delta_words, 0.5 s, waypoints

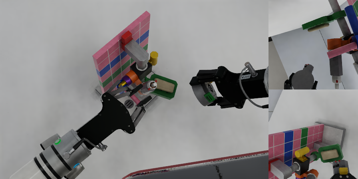R 141 588 221, -62 76 18, 62 62 -47, 54. L 12 571 206, 77 1 64, -60 -34 72, 20. Camera 831, 0 93 36, 100 0 0

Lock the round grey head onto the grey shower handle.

R left 58 up 76 near 10 tipnear 26 cw 5 tipleft 20 close 40 L right 0 tipaway 0 open 1
